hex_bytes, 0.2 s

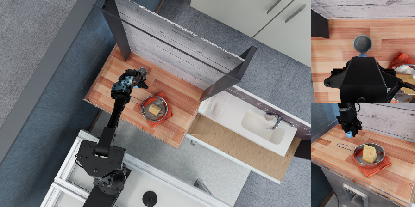R -73 852 160, 8 99 14, 87 0 -49, 22. Camera 902, 0 100 9, 100 0 0

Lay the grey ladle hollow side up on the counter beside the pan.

7BC7228508057F07BDDAD
